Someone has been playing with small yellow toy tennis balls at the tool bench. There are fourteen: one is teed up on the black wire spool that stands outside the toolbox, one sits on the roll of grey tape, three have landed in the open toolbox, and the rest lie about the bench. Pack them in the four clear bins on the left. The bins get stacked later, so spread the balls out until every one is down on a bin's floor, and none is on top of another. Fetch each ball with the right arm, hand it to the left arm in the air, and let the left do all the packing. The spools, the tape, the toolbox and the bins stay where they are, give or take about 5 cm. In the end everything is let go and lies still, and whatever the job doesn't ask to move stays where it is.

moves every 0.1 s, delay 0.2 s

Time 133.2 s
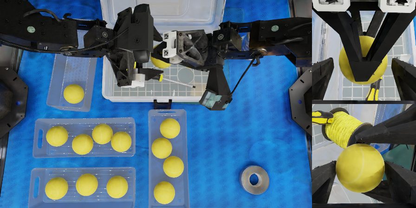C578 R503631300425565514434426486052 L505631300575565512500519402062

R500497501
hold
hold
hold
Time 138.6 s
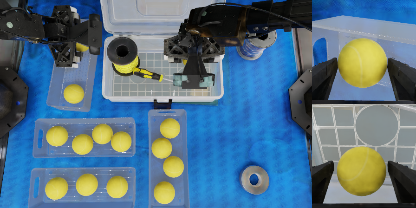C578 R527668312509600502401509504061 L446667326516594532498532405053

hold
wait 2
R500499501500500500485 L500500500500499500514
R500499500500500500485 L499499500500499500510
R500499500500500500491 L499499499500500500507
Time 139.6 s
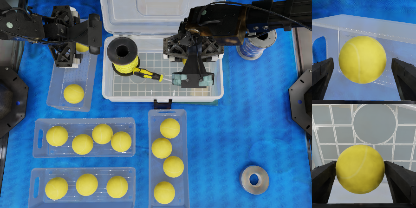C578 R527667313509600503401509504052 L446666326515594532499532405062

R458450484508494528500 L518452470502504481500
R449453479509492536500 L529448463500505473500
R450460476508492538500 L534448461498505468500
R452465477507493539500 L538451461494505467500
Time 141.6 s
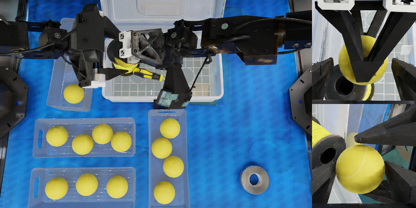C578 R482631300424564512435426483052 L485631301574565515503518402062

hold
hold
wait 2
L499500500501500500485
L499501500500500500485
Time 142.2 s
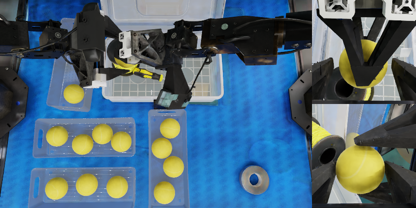C578 R482631300424564512435426484052 L486630300575565515503519402059

L500501499500500500491
L500500500500500500494
L499501500500500500494
L499501500500500500494
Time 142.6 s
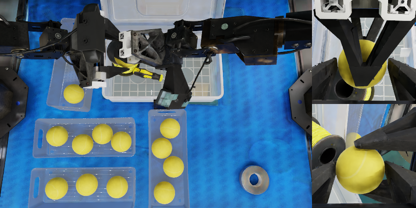C578 R482631300424564512435426484052 L486630300575565515503519402053

L500500500500500500504
R500500500500500500514 L499501501
R500500500500500500510
R514491498500500499507 L485504504500499502500
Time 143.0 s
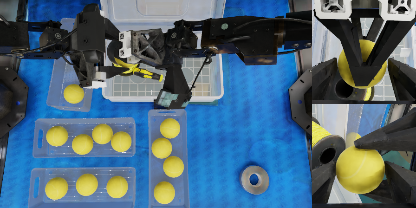C578 R482631300424564512435426484054 L486630300575564515503519402053

R527482497 L471509505500498505500
R552473496500501500500 L450516509499498516500
R570472496 L437522512498500527500
R575475497500503500500 L432527512494501534500
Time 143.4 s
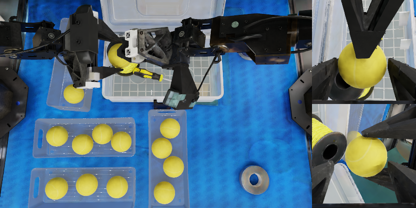C578 R490626299424564512435426484061 L478633301570569515501520402053

R573482498 L432529510491501537500
R561490500 L438528508489500534500
R551496501500502498500 L443526508489499530500
R531502503499503498500 L457526506491498523500
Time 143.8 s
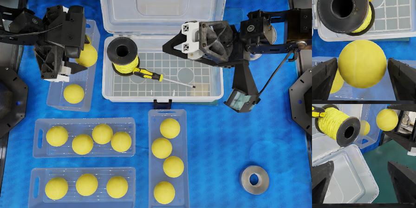C578 R516615296423562513436425484061 L452644305532595506492509401053

R515506504499502498500 L468526504492497516500
R506509505500502497500 L481518501495499509500
R504509505500502497500 L489510500497499505500
R503508504 L494505498498500503500
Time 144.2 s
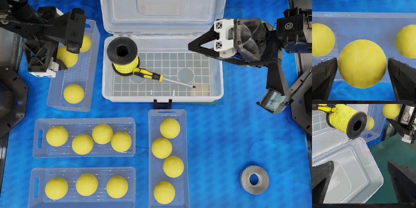C578 R521614296423562514436424485061 L443650307516599501493502400053

R503508503 L495504498498500502500
R502507503 L495504498
R501505503 L495504498
R500503502 L496503498
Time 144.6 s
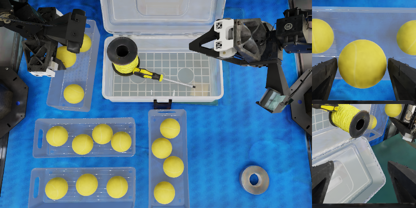C578 R522615296424563515435425485061 L442651307515599500493501400053

R501503501 L498501499
hold
hold
hold
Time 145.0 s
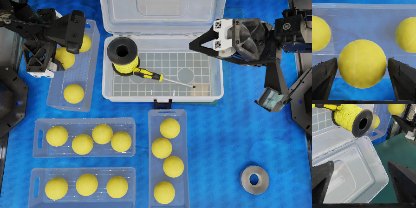C578 R522616297425564515434426486061 L441652307514599499493500400053

hold
L502514500
L504528500
L505534499
L506534499
L504526498
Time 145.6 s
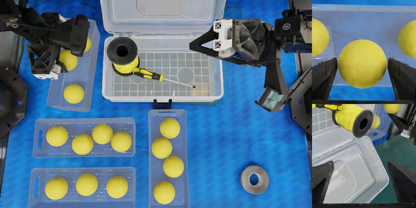C578 R522616297425564515434426486061 L442661308514599499494500400053

L504518498
L502509497
L502504498
L501501498
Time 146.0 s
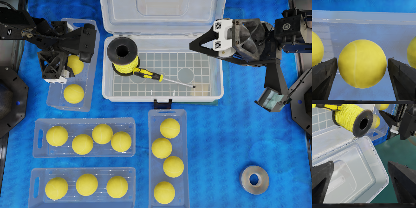C578 R522616297425564515434426486061 L443667308514599499494500400053

L500500497
L500500497
L501500498
hold
hold
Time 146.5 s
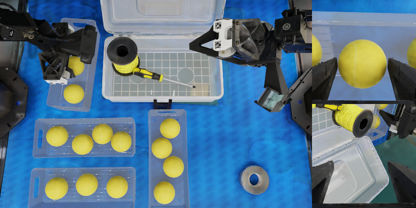C578 R522616297425564515434426486061 L443667307514599499494500400053

hold
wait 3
L500499500500500500514
L500499500500500500510
L500498500500500500507
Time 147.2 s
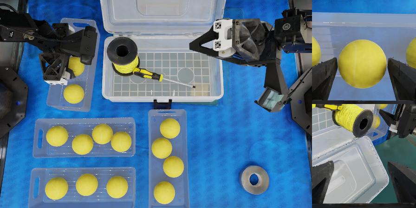C578 R522616297425564515434426486061 L443667307514599499493500400058

hold
L499483499501499499500
L498467499502498497500
L502446490505496487500
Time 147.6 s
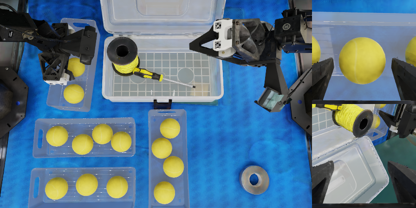C578 R522616297425564515434426486061 L442664307514599499494500400062

L508431482507493478500
L511425474506492469500
L510426470504491465500
L509430471500492466500
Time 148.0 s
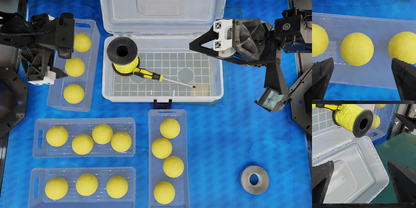C578 R522616297425564515434426486061 L445643301537593507502507400062

L510433473497495469500
L508445480497498477500
L508452485498500483500
L507470493499500491500
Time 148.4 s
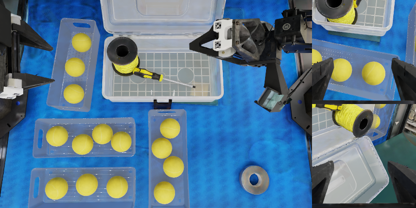C578 R522616297425564515434426486061 L447620291568573509512501401062

L506484498500500496500
L504492502
L504494501
L504495501
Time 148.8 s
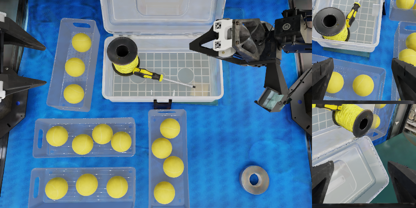C578 R522616297425564515434426486061 L448614288573567508512499401062

L504495502
L503497502
L502498501
L501499501
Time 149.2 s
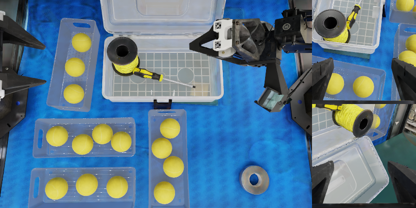C578 R522616297425564515434426486061 L448613288574567508512499401062

hold
hold
hold
hold
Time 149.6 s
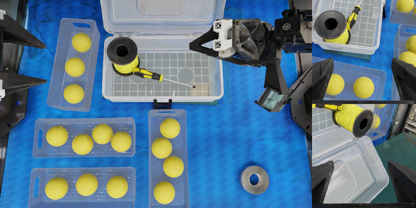C578 R522616297425564515434426486061 L448613289574567508512499401062

hold
hold
hold
hold
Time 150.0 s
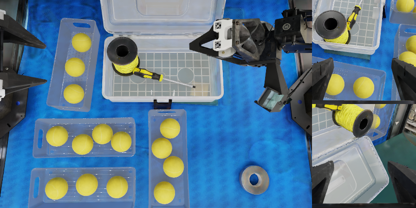C578 R522616297425564515434426486061 L448613289574567508512499401062

hold
hold
hold
hold
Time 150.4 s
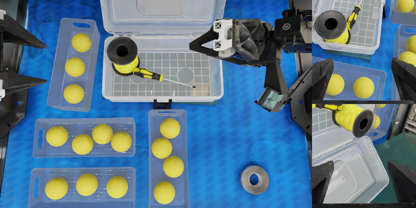C578 R522616297425564515434426486061 L448613289574567508512499401062

hold
